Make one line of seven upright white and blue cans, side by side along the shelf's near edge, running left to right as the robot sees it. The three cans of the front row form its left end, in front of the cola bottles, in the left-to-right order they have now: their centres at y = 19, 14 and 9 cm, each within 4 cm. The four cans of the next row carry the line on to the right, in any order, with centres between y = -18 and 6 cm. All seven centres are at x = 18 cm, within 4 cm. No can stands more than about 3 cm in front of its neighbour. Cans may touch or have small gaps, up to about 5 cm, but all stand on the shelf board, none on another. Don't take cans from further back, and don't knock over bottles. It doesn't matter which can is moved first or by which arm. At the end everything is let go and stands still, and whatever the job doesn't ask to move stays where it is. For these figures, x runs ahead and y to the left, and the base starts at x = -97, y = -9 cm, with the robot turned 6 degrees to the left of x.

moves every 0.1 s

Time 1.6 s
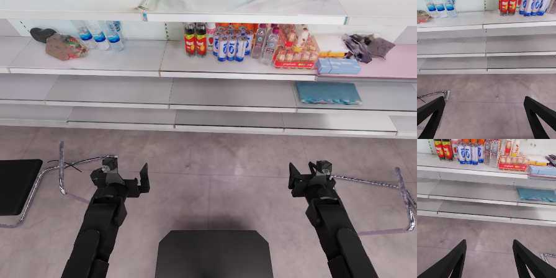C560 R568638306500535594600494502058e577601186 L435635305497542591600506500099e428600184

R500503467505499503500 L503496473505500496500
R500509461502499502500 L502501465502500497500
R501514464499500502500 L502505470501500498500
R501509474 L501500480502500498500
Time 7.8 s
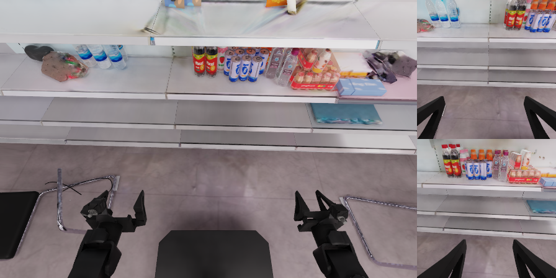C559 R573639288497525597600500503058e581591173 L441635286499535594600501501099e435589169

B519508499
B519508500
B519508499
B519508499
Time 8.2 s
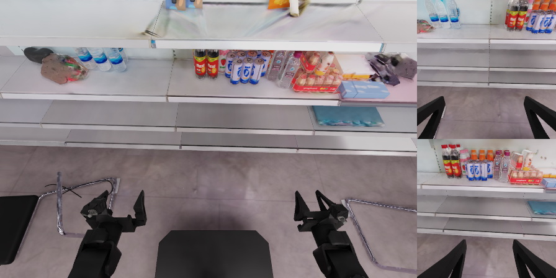C560 R573641286498525597600500503058e580593171 L440636285500535594600501500099e433591169

B519508499
B519508499
B519508500
B519508500
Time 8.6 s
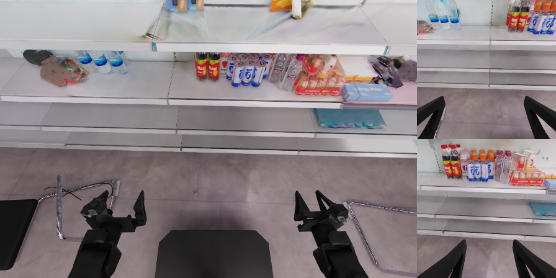C560 R572638279498525597600500502058e579589164 L439633279500535594600501500099e432587163

B519507499
B519507499
B519507499
B519508499
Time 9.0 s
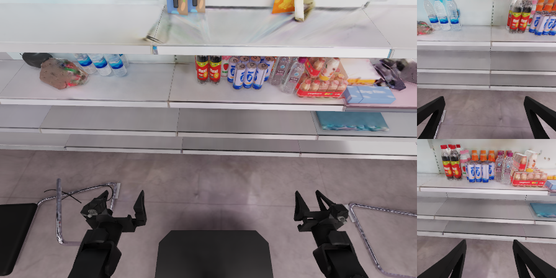C559 R573638288497525597600500503058e582589174 L441633287499535594600501501099e435587170

B519508499
B520508499
B520508500
B520508500
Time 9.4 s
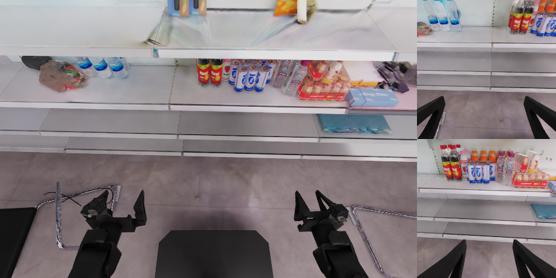C559 R573640282498525597600500502058e580591167 L441635282500535594600501499099e433589165

B519508499
B519508499
B519508499
B519508499
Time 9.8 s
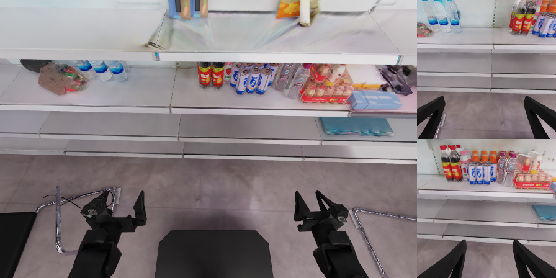C560 R573642283497525597600500503058e581593169 L440637282499535594600501500099e434591165

B519508499
B519508500
B519508500
B519508499
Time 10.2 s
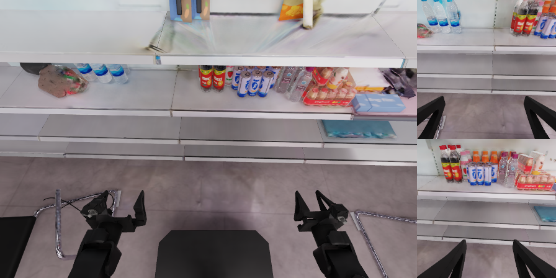C559 R575636287497525597600500504058e584588173 L442631285499535594600501501099e437586169

B519508499
B519508500
B519508499
B519507499
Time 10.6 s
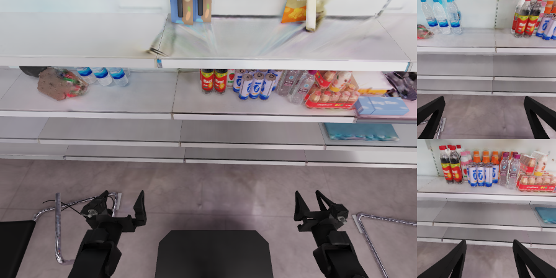C560 R571643284497525597600500503058e579595169 L438639282499535594600501501099e432593166

B519507499
B519507499
B519508499
B519508500
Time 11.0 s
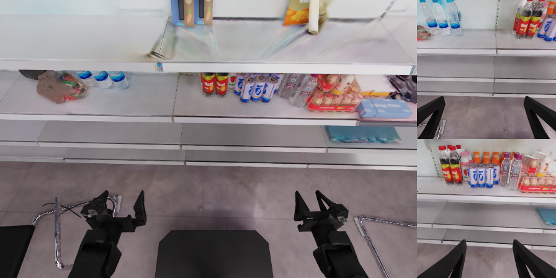C560 R572638286498525597600500502058e579590171 L439634285500535594600501500099e432588169

B519508500
B519508499
B519508499
B519508499
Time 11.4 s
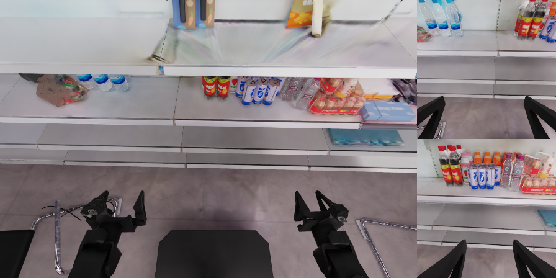C560 R570641286498525597600500502058e577592171 L437636285500535594600501500099e430590168

B519508499
B519508499
B519508499
B519508500
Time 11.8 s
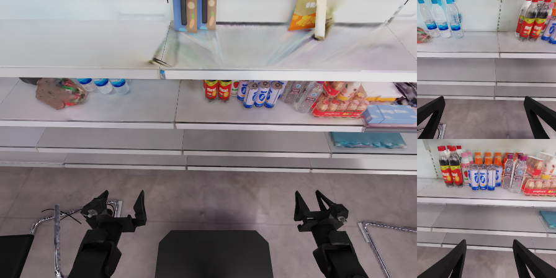C559 R571637290497525597600500504058e580589175 L439633288499535594600501501099e433587171

B519508500
B520508499
B520508499
B520508499
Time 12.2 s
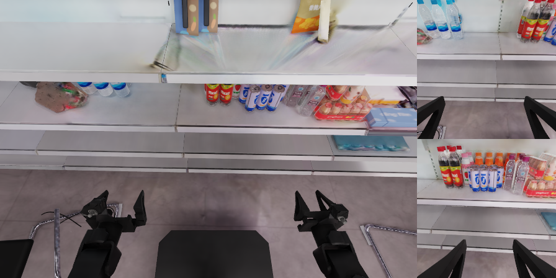C560 R573638286496525597600500504058e582590171 L441634284498535594600501501099e435588167

B519508499
B519508500
B519508500
B519507499
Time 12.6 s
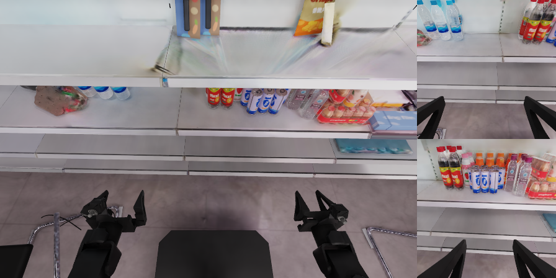C559 R570637289496525597600500505058e580588175 L437632286498535594600501502099e433586169

B519507499
B519507499
B519508499
B519508499
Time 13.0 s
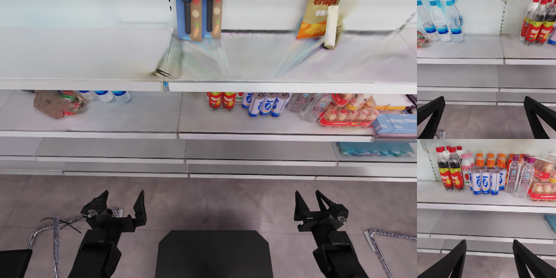C560 R574638287497525597600500503058e583589172 L442633285499535594600501501099e436587168

B519508499
B519508500
B519508500
B519508499
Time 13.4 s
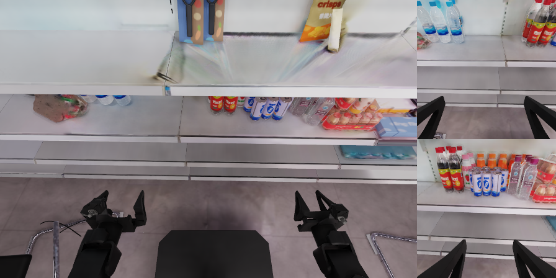C560 R571639289497525597600500504058e580590175 L438634287499535594600501501099e433588170

B519508499
B519508499
B519508499
B519508499
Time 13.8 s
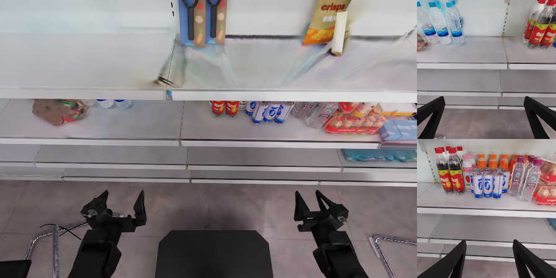C560 R570641284498525597600500502058e577592169 L437636284500535594600501500099e430590167

B519508499
B519508500
B519508500
B519508499
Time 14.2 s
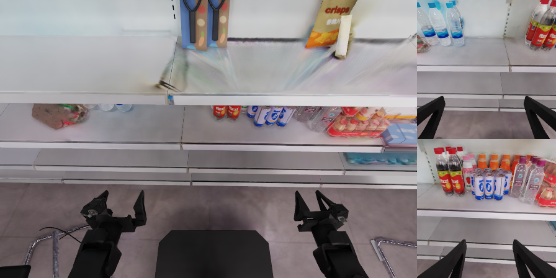C560 R567639286498525597600500502058e574591171 L435635286500535594600501500099e427589169

B519508499
B519508500
B519507499
B519507499
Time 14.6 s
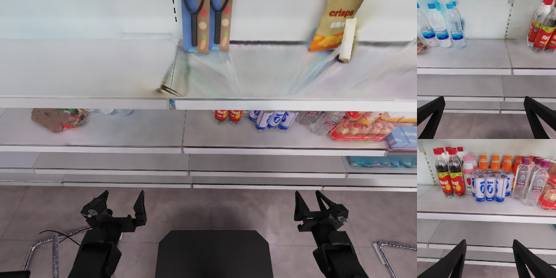C560 R571636285497525597600500503058e579588170 L438632284499535594600501500099e432586167

B519507499
B519508499
B519508499
B519508500
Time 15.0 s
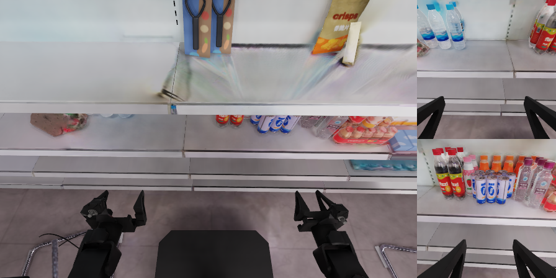C559 R572637288497525597600500503058e580588173 L440632286499535594600501500099e433586170

B519508499
B519508499
B519508500
B519508499
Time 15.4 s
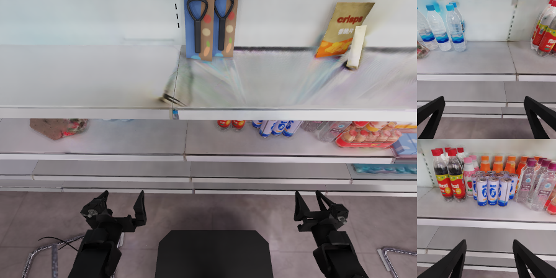C560 R573640288496525597600500504058e582592174 L440635285498535594600501502099e436590168

B519508499
B519508499
B519508499
B519508499
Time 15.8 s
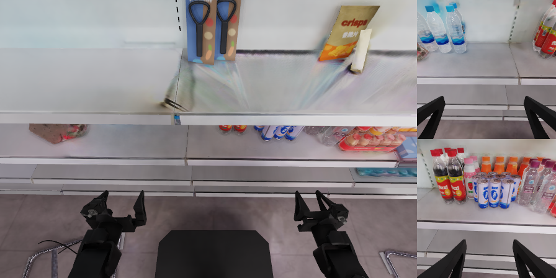C560 R572640286497525597600500503058e581592172 L440635285499535594600501501099e434590168

B519508499
B520508500
B520508500
B520508499
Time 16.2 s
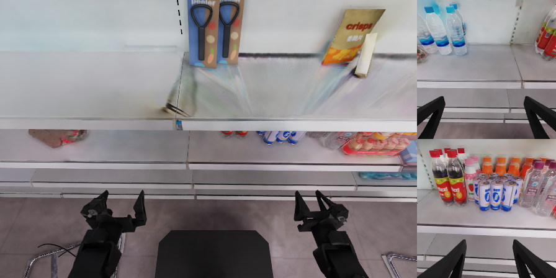C559 R576639285498525597600500502058e583591171 L444634286500535594600501499099e436589169

B519508499
B519508499
B519507499
B519507499
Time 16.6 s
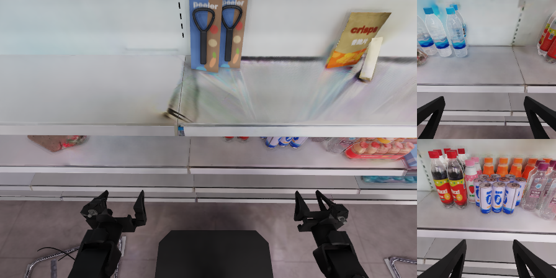C559 R571638288498525597600500502058e578589173 L439633288500535594600501500099e432587171

B514506500
B510504500
B505503500
hold
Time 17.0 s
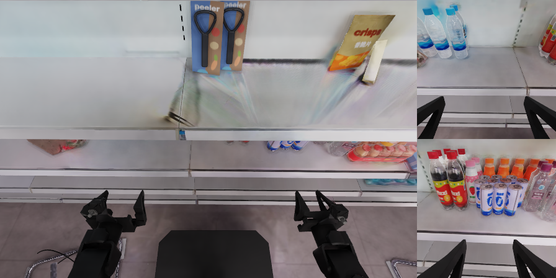C560 R569639286497525597600500503058e577590171 L437634285499535594600501501099e431588168

hold
hold
R497502507499502500510
R494503513499505499510
R488504524499509500506
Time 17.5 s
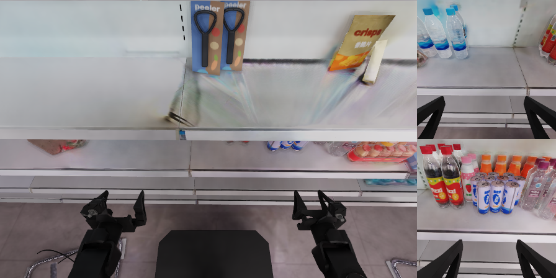C560 R570640288503528596600497498067e574592173 L437634284499535594600501501099e431588168

R482507533498511502500
R479512535496511502500
R480517533494511502500
R483514525495509503500
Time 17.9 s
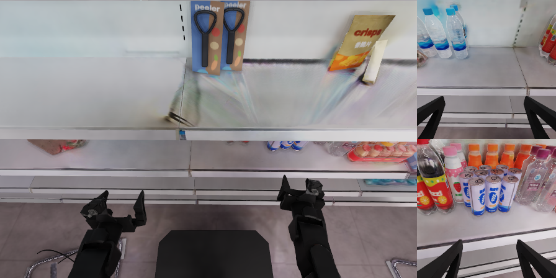C560 R565645299519535592598498481067e561601183 L437634284499535594600501501099e431588168

R482515525495508503500
R483517527493510502500e485516536
R483515526495508503500e493514535
R478510531497506503500
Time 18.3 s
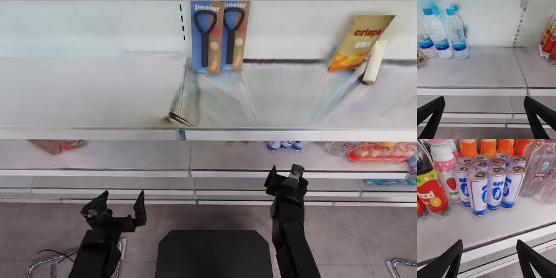C560 R561650308530542585595498467067e555606195 L437634284499535594600501501099e431588168

R483514529495511502500
R480510527497508503500e486510537
R483505527499506502500e496508536
R490503524499504499500
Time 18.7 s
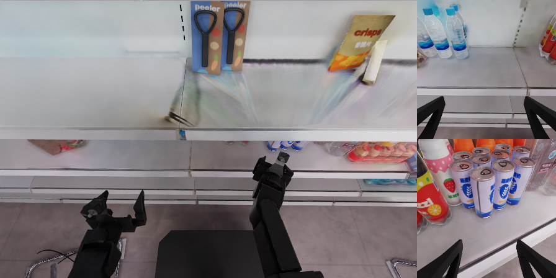C560 R556653317540546579589499455067e549609208 L437634284499535594600501501099e431588168

R492503520500504500500
R496500518
R498502514e514503521
R504502512499501500500e521503520
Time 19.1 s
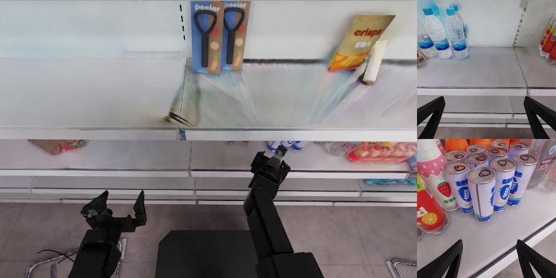C560 R556654321544548576586501449067e548610215 L437634284499535594600501501099e431588168

R502497516501497497500
R503497513
R502501510
R504500510e515501514
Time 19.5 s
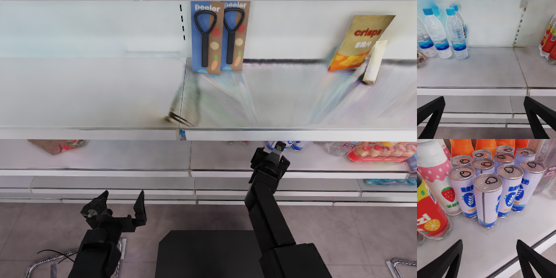C560 R556654326543547577587500452067e552611219 L437634284499535594600501501099e431588168

R506500511e518501516
R506497513501498497500
R503498509
R499499505
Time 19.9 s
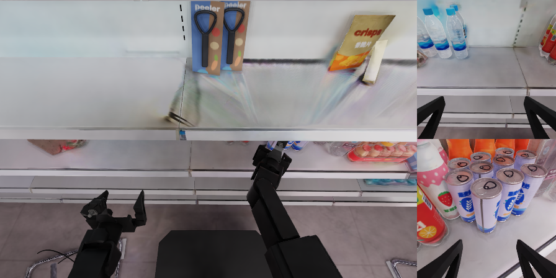C560 R558654328543546577587500451067e556611223 L437634284499535594600501501099e431588168

R499500504e506500505
R499499504e506500505
R500498505
R502498504
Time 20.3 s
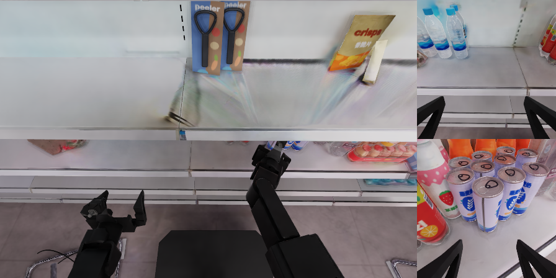C560 R557654328543547577587500451067e557611223 L437634284499535594600501501099e431588168

R501499503
hold
hold
hold
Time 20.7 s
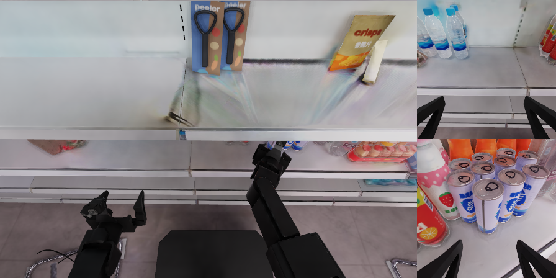C560 R558654329543546577587500451067e558611224 L437634284499535594600501501099e431588168

hold
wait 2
R504501507500498500500
R509501514500497501500
R515499524
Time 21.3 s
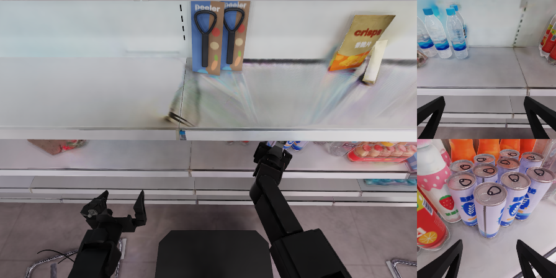C560 R559654333541546579589500454067e560610227 L437634284499535594600501501099e431588168

R517499529500499500500
R515501530
R518502526
R516504518
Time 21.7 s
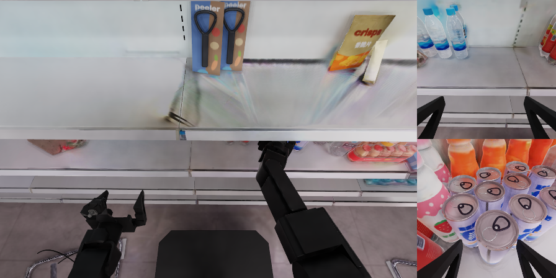C560 R564652345539546580590500456067e564609237 L437634284499535594600501501099e431588168

R511504514e509496517
R506504506499501500463e506498510
R504502502500500499463
R498502498500500501476
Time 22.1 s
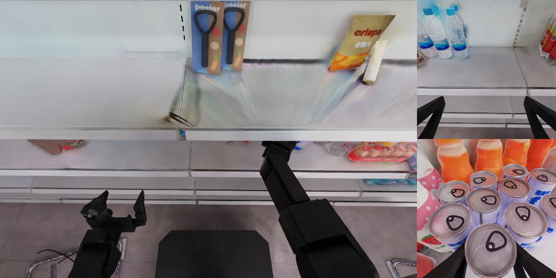C560 R567653348540546579589500455050e566608241 L437634284499535594600501501099e431588168

R498502498499500501481
R498502498499500501481
R498502498500500500481
R495498496
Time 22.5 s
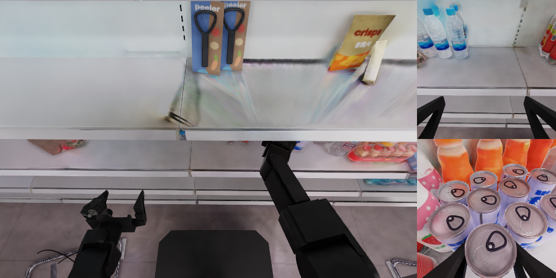C560 R567653348540546579589500454050e566608240 L437634284499535594600501501099e431588168

R492494494500499501490
R489493490500496500490
R484493486501494499490
R478496483501491500490
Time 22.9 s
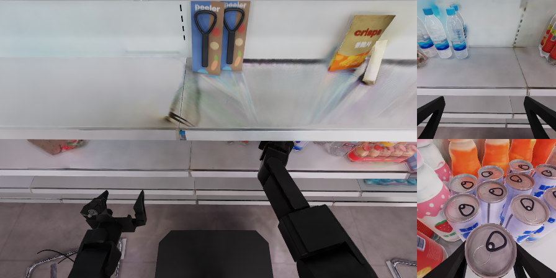C560 R562653344536549580591500459050e566609237 L437634284499535594600501501099e431588168

R474495483502488500490
R470494484502486499490
R467495484501485499490
R472495488502488500490
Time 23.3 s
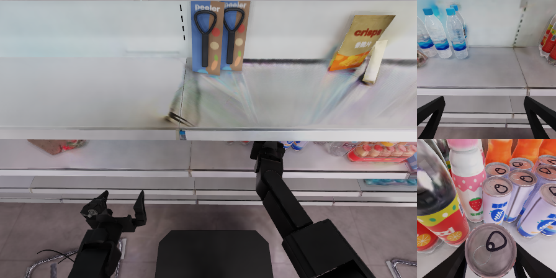C560 R551653339522549585597500475050e568609231 L437634284499535594600501501099e431588168

R472494491502488500490
R468495491501486499490
R470494492502488499490
R469495493502488500490
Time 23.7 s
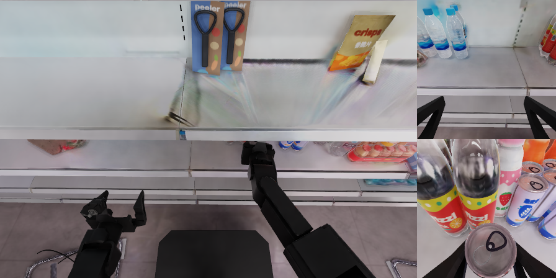C560 R537652336505548588600500495050e570609229 L437634284499535594600501501099e431588168

R465496495501486500490
R469496496501487500490
R470494500502487500490
R469496501502487499490
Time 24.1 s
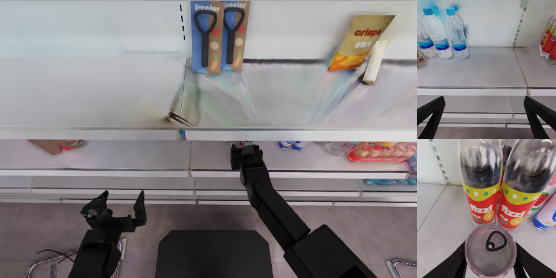C560 R526653333490549587599501511050e571609230 L437634284499535594600501501099e431588168

R471495504502488499490
R474496507502490500490
R480497508502492500490
R483497507501493500490
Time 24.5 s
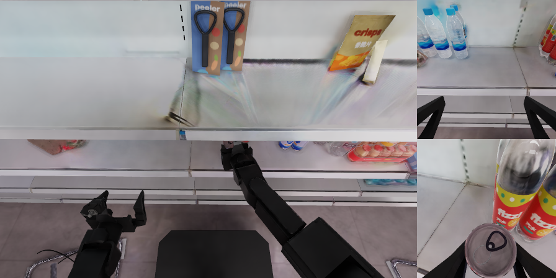C560 R515653334476548584596500527050e571608234 L437634284499535594600501501099e431588168

R485497506501494500490
R487498505501495500490
R490497506501497500490
R491496506501497500490
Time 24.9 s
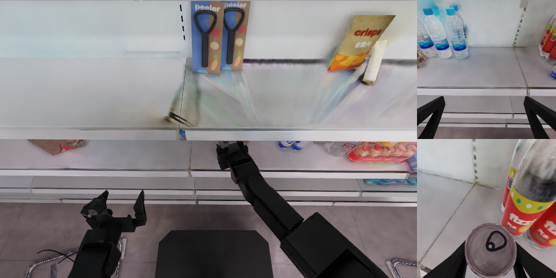C560 R511653335471548583594500533050e570608237 L437634284499535594600501501099e431588168

R491497505501497500490
R493496505
R496497505
R497499504
